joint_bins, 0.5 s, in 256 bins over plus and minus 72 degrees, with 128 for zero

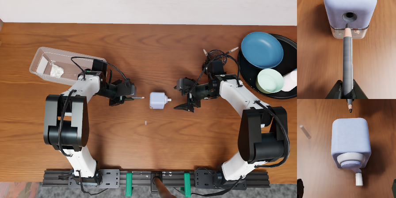R joints 7 105 63 -40 -53 -77, 317 -80 96, 0 80 -60, 100 -4 -5, 86. L joints -3 112 65 -42 47 86, 327 114 57, -1 -72 -70, -100 0 2, 7. Camera 32 43 895, 33 0 -94, 1 -100 1

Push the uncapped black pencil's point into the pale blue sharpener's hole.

135 131 124 144 125 139 235 128 128 128 128 128 128 0
